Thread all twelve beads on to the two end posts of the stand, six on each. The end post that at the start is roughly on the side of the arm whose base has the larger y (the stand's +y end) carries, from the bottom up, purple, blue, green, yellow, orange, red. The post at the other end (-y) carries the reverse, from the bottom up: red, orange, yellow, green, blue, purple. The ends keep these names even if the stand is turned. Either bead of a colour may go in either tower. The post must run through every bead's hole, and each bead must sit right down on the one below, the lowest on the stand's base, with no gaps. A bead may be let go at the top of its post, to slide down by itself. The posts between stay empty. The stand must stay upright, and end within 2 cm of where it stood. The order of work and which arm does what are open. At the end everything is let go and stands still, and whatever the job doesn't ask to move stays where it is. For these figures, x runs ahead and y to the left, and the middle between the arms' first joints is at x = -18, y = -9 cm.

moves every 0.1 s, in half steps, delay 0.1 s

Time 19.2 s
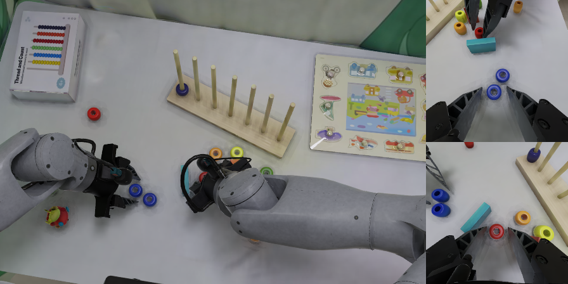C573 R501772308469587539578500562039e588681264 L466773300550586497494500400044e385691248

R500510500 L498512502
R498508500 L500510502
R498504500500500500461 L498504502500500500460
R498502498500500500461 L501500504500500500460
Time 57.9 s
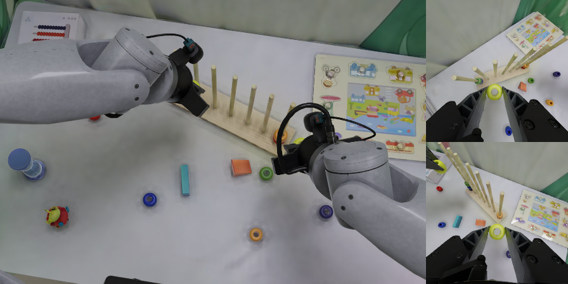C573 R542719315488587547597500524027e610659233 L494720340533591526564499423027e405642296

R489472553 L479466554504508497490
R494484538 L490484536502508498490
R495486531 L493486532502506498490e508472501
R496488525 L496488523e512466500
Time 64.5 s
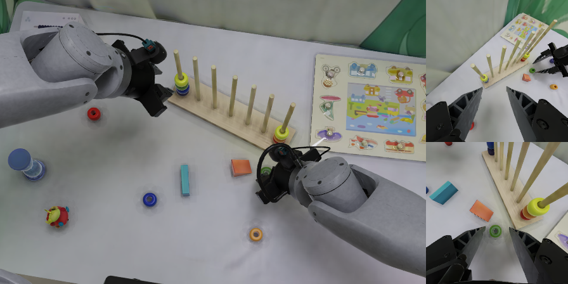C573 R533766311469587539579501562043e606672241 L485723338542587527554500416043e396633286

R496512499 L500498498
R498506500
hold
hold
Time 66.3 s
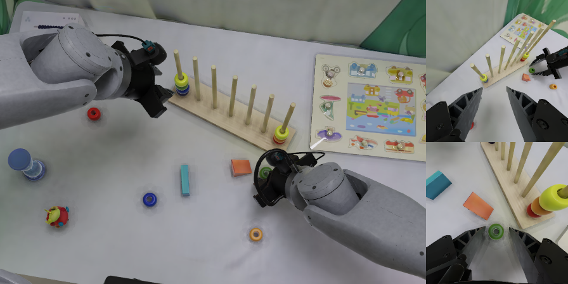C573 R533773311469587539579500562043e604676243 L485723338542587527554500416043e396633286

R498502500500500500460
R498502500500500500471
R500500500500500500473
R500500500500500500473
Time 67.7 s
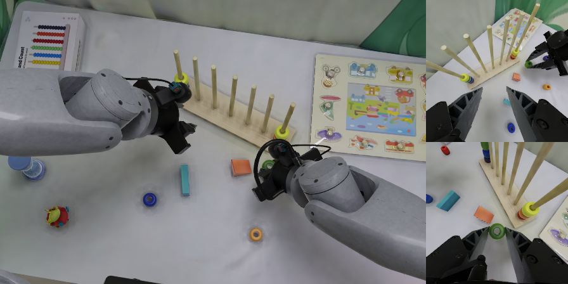C573 R533756311473587541584500554027e607670239 L496733322542587527552501414043e402636292

R501452508502506500490 L529526457498506498500
R503444506500510500490 L534530452
R504436510502510502490e506492485 L540536438498506500500
R503454508504506499490e504498487 L529528455
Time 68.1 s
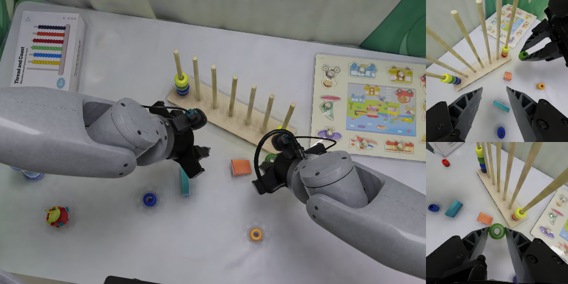C573 R533746312476587543587500548027e608668237 L502738313543587525550501413043e407641297

R505456505502508500490 L529528457
R503448504500510500490 L534530450500504500500
R504436511502510500490 L540536436498508498500e539546524
R502452510502506502490 L531526454498506498500e525540514
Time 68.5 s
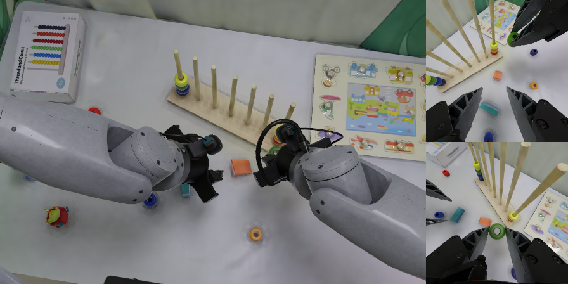C573 R534737312479587544591501542027e608666236 L508744304544587524547501412043e414646301

R506452513504508501490 L531526454
R508446513502510500490 L536530451500504500500
R507436517502510500490 L540538438498506500500
R504452513504508499490 L529526457
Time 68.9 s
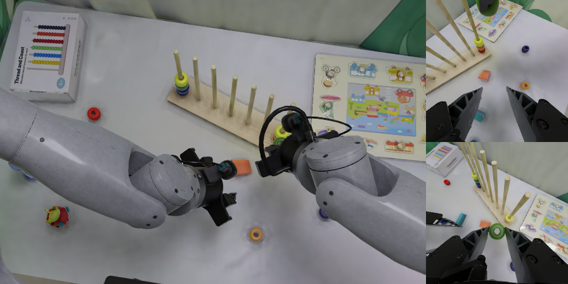C573 R536727314482587545593501536027e609664236 L514750295544587523546501411043e422654304

R505454519504506499490 L529528458500506498500
R508450525500508500490 L535536455
R512444534504510499490 L535544445498506500500
R507458527504508499490 L527532457e532546499
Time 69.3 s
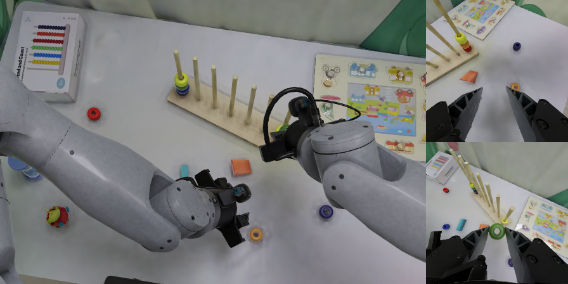C573 R538719318485587547595500530027e609662239 L520757287545586522543501410043e430661306

R505474528502506500490 L521528468e524544496
R505482532 L522528472
R507486531502504502490 L520528474
R504488526 L517522479
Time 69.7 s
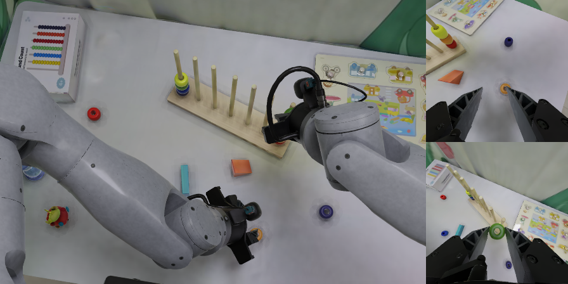C573 R539715324487587548597500526027e608661242 L524762282545587522543500410043e436668306

R503490520 L511518482500502500500
R500492512 L510512486
R500494510 L507512491
R500498512e498486511 L507512493
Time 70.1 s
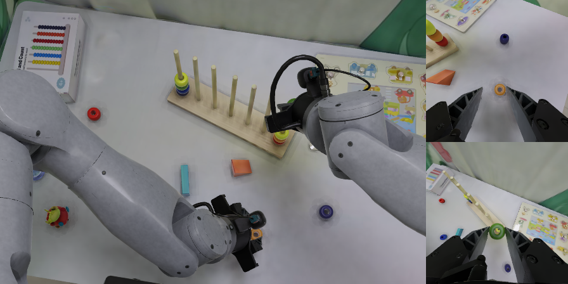C573 R540714326487587548597500526027e607661243 L525765279545587521542501409043e439672305

R502498514e498486511 L507512491
R504496513 L507512491
R502498512 L507512491
R501500508 L505510493
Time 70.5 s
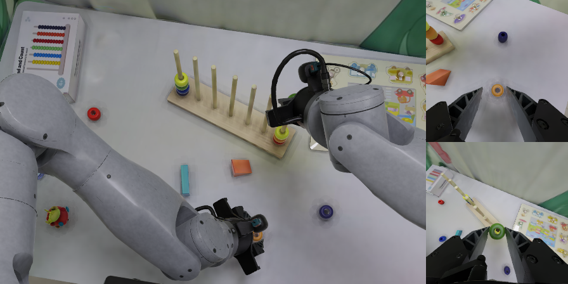C573 R540714329487587548597500526027e607660244 L526768278545587521542501409043e440673305

L503504495
hold
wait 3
R500504500 L504506499
R500510500 L504510499
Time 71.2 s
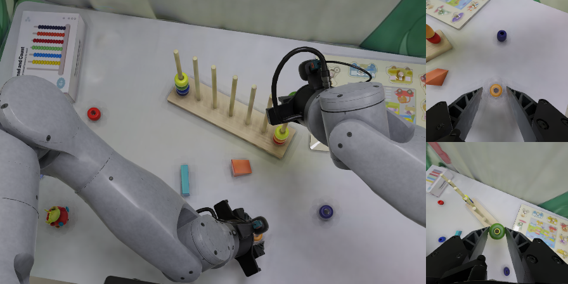C573 R541715329487586549597500526027e607660244 L526768278545587522542501409043e441674304

R500514498 L502510498
R500514498 L501510496
R500514498 L504512497
R500510500 L504510497
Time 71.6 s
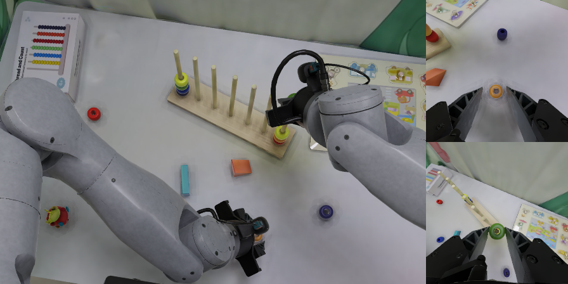C573 R541717329487586549597500526027e607660244 L527770278545587522542501409043e442675304

R500510500 L502510498
R500512500 L502510498
R500512498e501490504 L501510496
R500512498e499490504 L502510498
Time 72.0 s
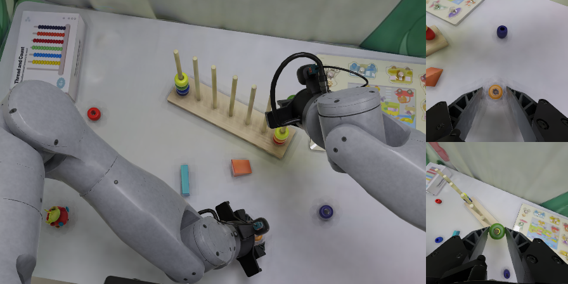C573 R540720329486587548597501526027e607661244 L527772278545587522542501409043e442677304

R502510502 L500512498
R502510502 L500510498
R502506500500502500514 L502504498498502500460
R500504500500502500511 L502502498498502500460
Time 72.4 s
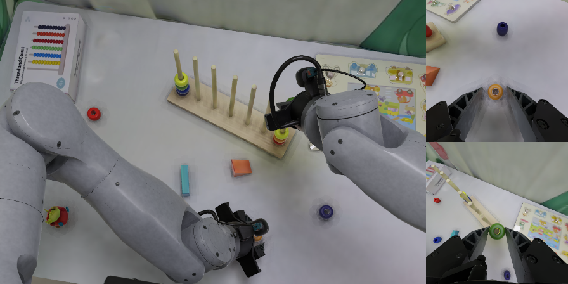C573 R541721329487586549597500525028e607660245 L527774277545587521541500409028e443677303

R500502498500502500509 L500500500500500500472
L500500502500500500474
L500500500500500500474
L500500500500500500474
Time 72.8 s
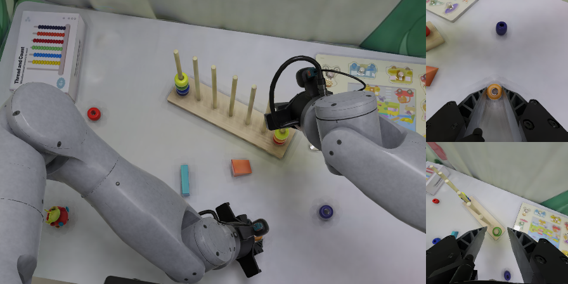C573 R541721329488586549597500525037e607660245 L527774277545587521541500409027e443677303

hold
hold
hold
hold
